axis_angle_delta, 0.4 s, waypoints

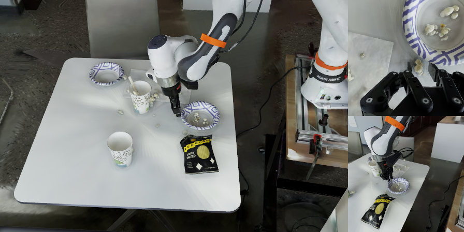R 548 209 21, -19 -5 -98, -27 96 0, 38. Camera 351 1224 1105, 14 -66 -73, -98 -20 0

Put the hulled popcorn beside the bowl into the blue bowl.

position: 0.5 0.1 -0.6; rotation: -0.38 -0.93 0.02 0.7; gripper: 0.0
